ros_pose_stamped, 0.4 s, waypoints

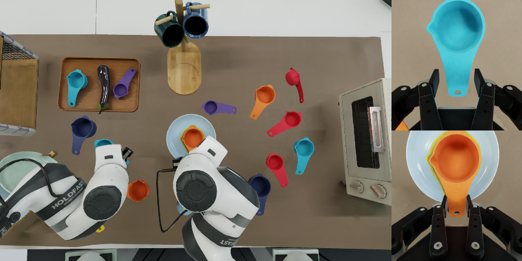R 446 -4 75, 14 2 -99, 8 -100 0, 34. L 439 275 20, 22 27 -94, 77 -64 0, 55. Camera 461 -5 753, 11 0 -99, 0 -100 0
right_pose: {position: {x: 0.4456, y: -0.0042, z: 0.0747}, orientation: {x: -0.997, y: -0.041, z: -0.073, w: 0.005}}
right_gripper: {position: 0.0340}
left_pose: {position: {x: 0.4387, y: 0.2748, z: 0.0199}, orientation: {x: -0.891, y: -0.417, z: -0.160, w: 0.077}}
left_gripper: {position: 0.0546}

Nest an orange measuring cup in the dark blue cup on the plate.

right_pose: {position: {x: 0.4490, y: 0.0001, z: 0.0723}, orientation: {x: -0.997, y: -0.041, z: -0.071, w: 0.005}}
right_gripper: {position: 0.0000}
left_pose: {position: {x: 0.4399, y: 0.2728, z: 0.0232}, orientation: {x: -0.892, y: -0.416, z: -0.163, w: 0.077}}
left_gripper: {position: 0.0540}
